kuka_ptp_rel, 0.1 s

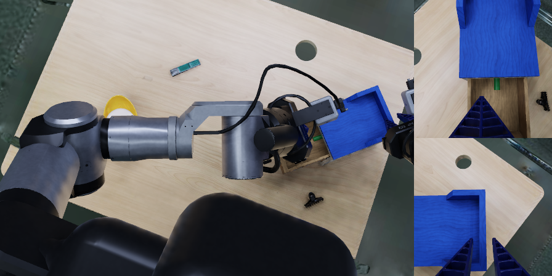R joints -21 -45 15 -94 -59 60 -115, 443 -244 166, 44 38 -81, 66 -75 0, 26. L joints -42 19 -58 -93 22 60 66, 370 -92 136, 39 -44 -81, -75 -66 0, 0. Camera 118 24 1226, 15 6 -99, 35 -94 0

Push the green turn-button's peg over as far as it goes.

R: GRIP(26.9)
L: PTP_REL {A1 -0.05, A2 -0.36, A3 -0.06, A4 0.43, A5 -0.07, A6 -0.15, A7 0.01}
